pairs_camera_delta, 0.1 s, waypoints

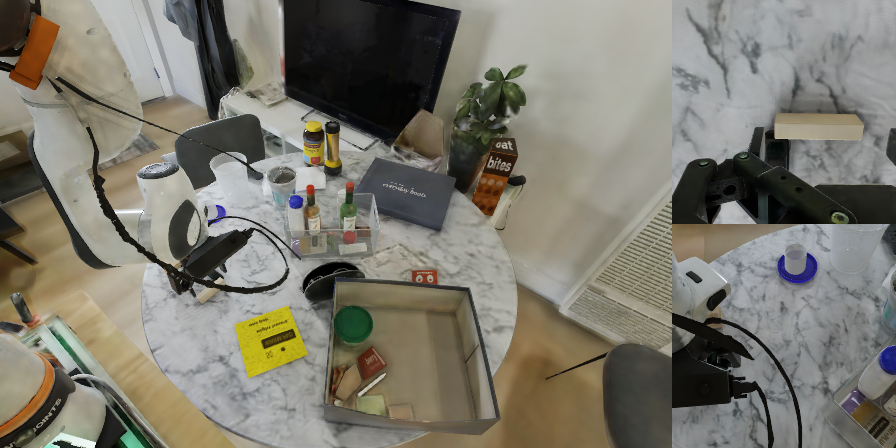R -317 147 817, -1 71 70, -60 55 -57, 88. Camera 736, 1 -71 -70

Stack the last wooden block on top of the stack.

position x=+0 y=+0 z=+6 rotation rx=+0.0 ry=-0.2 rz=+0.0 grip=+1
